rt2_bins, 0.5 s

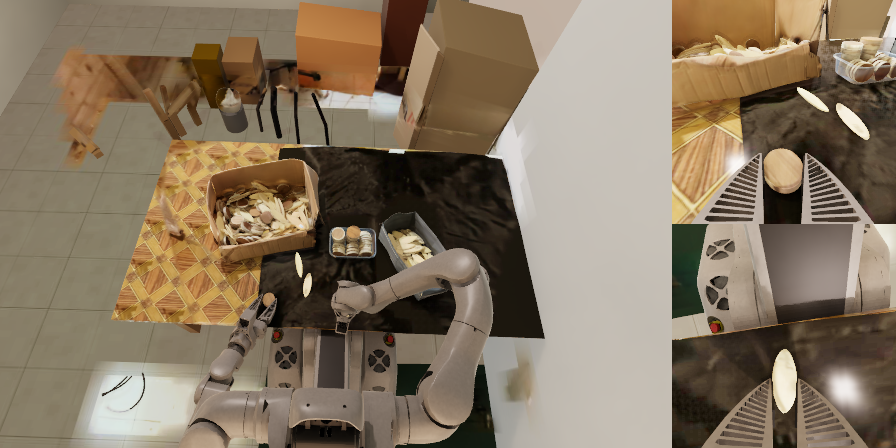R 346 -49 18, 16 -3 -99, 16 99 0, 26. L 368 245 20, 82 -23 -53, -27 -96 0, 45. Camera 12 -12 1352, 46 1 -89, 3 -100 1

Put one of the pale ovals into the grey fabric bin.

0 137 114 169 128 128 143 211 140 101 162 128 129 126 170
